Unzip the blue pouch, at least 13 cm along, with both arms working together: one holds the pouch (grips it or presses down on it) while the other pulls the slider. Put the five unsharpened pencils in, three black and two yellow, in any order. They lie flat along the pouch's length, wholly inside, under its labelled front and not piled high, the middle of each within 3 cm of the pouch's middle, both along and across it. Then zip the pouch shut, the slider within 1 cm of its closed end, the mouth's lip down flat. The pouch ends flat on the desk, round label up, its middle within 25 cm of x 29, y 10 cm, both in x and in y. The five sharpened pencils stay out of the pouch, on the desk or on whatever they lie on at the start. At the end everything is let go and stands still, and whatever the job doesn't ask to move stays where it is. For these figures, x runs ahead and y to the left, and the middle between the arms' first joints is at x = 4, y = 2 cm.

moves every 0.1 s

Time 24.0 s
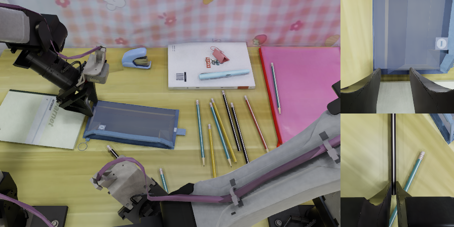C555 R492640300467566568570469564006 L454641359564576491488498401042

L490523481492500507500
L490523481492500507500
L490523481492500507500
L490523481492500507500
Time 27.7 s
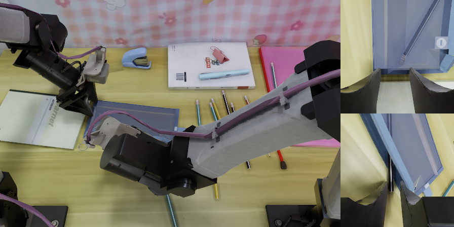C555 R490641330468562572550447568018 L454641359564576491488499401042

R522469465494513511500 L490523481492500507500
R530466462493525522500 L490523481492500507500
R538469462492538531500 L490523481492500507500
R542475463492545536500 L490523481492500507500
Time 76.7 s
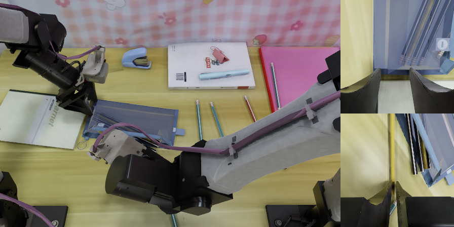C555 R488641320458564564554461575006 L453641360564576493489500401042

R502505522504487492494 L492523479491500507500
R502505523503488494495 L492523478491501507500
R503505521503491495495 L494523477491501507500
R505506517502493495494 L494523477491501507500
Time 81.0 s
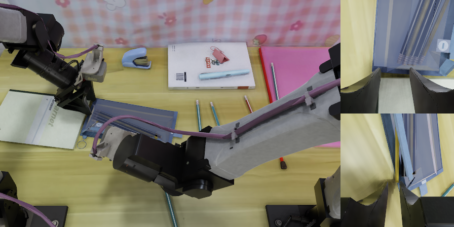C555 R491640327460565565536446576017 L452641360564576494490500400042

R458453493525489489500 L494523478491502507500
R443453504535485483500 L494523477491502507500
R451464509540484473500 L494523478492502507500
R455470512542484470500 L494523478492502507500
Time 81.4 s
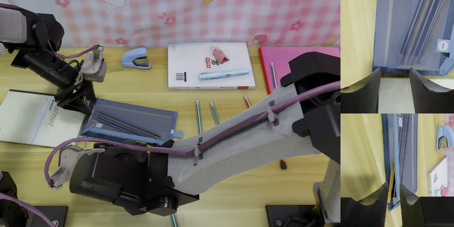C555 R475632327458551575513421560017 L452641360564576494490500400042

R453467512542484469500 L494523478491502507500
R460479514532489475500 L494523477491502507500
R466492515522493481500 L494523479492502507500
R479495510513497489500 L494523478492502507500
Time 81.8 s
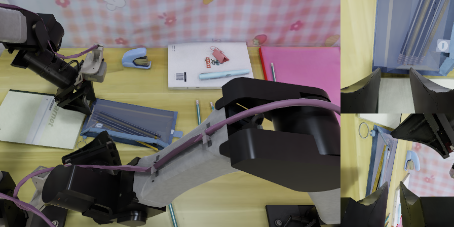C555 R462631331457537582487407535017 L452641360564576494490500400042

R487492505508498494500 L494523478491502507500
R493486503505500499500 L494523478491502507500
R492484502503501502500 L494523478492502507500
R493486501502501503500 L494523478492502507500
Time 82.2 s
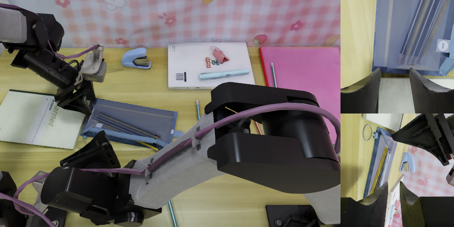C555 R462631332458536583481407531017 L452641360564576494490500400042

R493486501502501504500 L494523478491502507500
R494488501501501504500 L494523478491502507500
R494488501501501504500 L494523478492502507500
R494488501501501504500 L494523478492502507500
R494488501501501504500 L494523478491502507500
R494488501501501504500 L494523478491502507500
R494488501501501504500 L494523478492502507500
R494488501501501504500 L494523478492502507500
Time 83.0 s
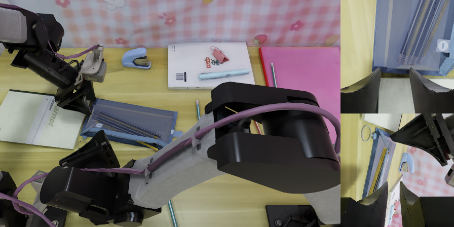C555 R461630332458536583481407530017 L452641360564576494490500400042

R494489501501501504500 L494523478491502507500
R496491501501501503500 L494523478491502507500
R498495500 L494523479492502507500
R499496500 L494523479492502507500
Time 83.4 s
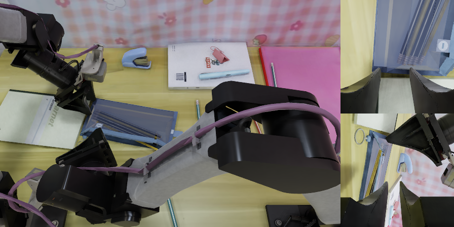C555 R460629332458534584483406530017 L452641360564576494490500400042

R499496500 L494523478492502507500
R499497500 L494523478491502507500
R498496500 L494523478491502507500
R498497500 L494523478492502507500
R498497500 L494523479492502507500
R499497500 L494523478491502507500
R499497500 L494523478491502507500
R499497500 L494523478492502507500
R499498501500500501540 L494523478492502507500
R499499503500500501540 L494523478491502507500
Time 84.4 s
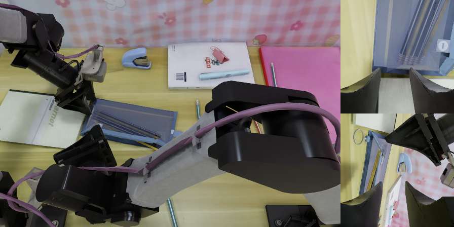C555 R460628332457534584484406530045 L452641360564576494490500400042

R499500505500499500540 L494523478491502507500
R500501505500499500531 L494523479492502507500
R500503505500498499524 L494523478492502507500
R500506504499497499508 L494523478491502507500
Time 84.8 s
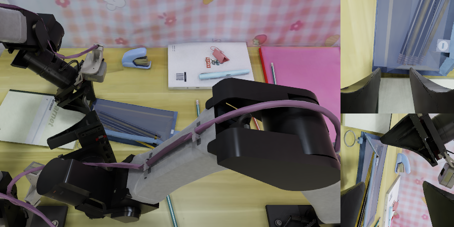C555 R460627334457532585487405529087 L452641360564576494490500400042

R501508503499497498500 L494523478491502507500
R503511503498497497500 L494523478492502507500
R504513507498497496500 L494523478492502507500
R504515511498497496500 L494523478491502507500
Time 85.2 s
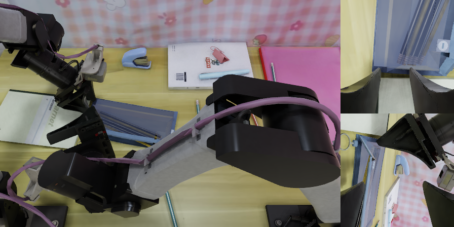C555 R459626337456531584488405529087 L452641360564576494490500400042

R505516512499497496500 L494523478491502507500
R506518510499497495500 L494523479492502507500
R506522504498497494500 L494523478492502507500
R505524500498497494500 L494523478491502507500
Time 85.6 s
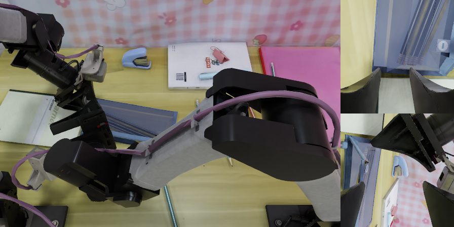C555 R459626341456530585489405528087 L452641360564576494490500400042

R505526497498497494500 L494523478491502507500
R506528497498497493500 L494523479492502507500
R508531496497497492500 L494523478492502507500
R509532496496496492500 L494523478491502507500
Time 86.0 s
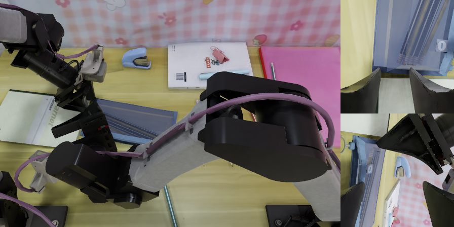C555 R459629341456531584487405528087 L452641360564576494490500400042

R509528496496497493500 L494523478491502507500
R508524496497497494500 L494523479492502507500
R508523496497497494500 L494523478492502507500
R508523496497497494500 L494523478491502507500
R508523496497497494500 L494523478491502507500
R508523496497497494500 L494523479492502507500
R508524496497498494500 L494523478492502507500
R508523496497498494500 L494523478491502507500
R508523497497498494500 L494523478491502507500
R508523496497498494500 L494523478492502507500
R508523496497498494500 L494523478492502507500
R508523497497498494500 L494523478491502507500
R508523497497498494500 L494523477491502507500
R508523496497498494500 L494523478492502507500
R508523496497498494500 L494523479492502507500
R508523496497498494500 L494523478491502507500
R508523496497498494500 L494523478491502507500
R508523497497498494500 L494523479492502507500
R508523497497498494500 L494523478492502507500
R507521497497498495500 L494523478491502507500
R508521497497498495500 L494523478491502507500
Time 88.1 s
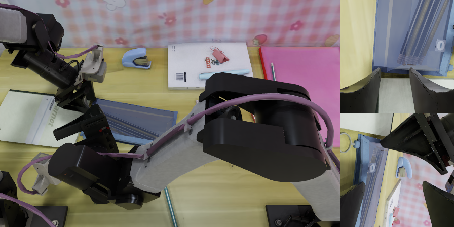C555 R459630341456532584486405529086 L452641360564576494490500400042

R503508497498499496500 L494523479492502507500
R499495498499499498500 L494523478492502507500
R499493491 L494523478491502507500
R501492484 L494523478491502507500
R502494480 L494523478492502507500
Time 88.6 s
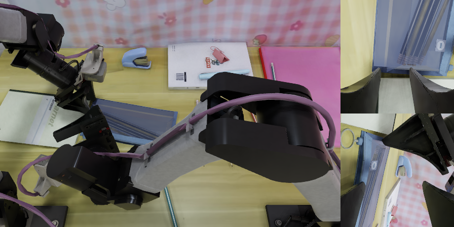C555 R460631340457534584481406529086 L453641360564576494490500400042

R504496477 L494523479492502507500
R504498480499499504500 L494523478491502507500
R504499486499500504500 L494523478491502507500
R501494493500501505500 L494523479492502507500
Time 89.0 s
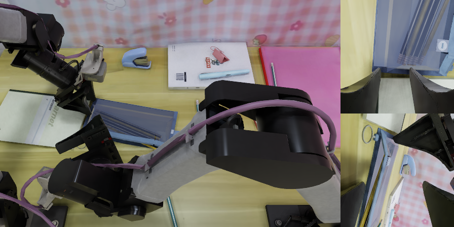C555 R462633336457536583480407530086 L453641360565576494490500400042

R500494496500501505500 L494523479492502507500
R500494496500500504500 L494523478491502507500
R500494496500500504500 L494523478491502507500
R500494496500500503500 L494523479492502507500
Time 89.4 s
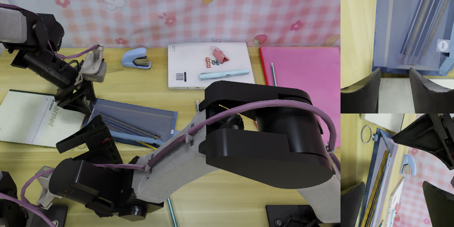C555 R462633336457535583481406530086 L453641360565576494490500400042

R500494496500500503500 L494523479492502507500
R500494496 L494523478491502507500
R500494496 L494523478491502507500
R500494496 L494523479492502507500
R500494496 L494523479492502507500
R500494496 L494523478491502507500
